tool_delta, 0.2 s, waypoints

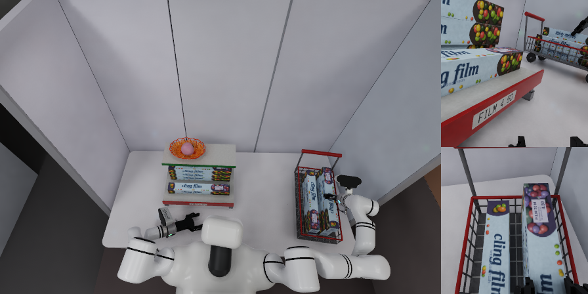R 568 1140 515, 6 87 50, 99 0 -12, 38. L -70 1292 441, 86 33 38, 46 -19 -87, 62. Camera 1329, 2 82 57, 100 -3 0

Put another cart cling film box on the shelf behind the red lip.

R500500500500500500492
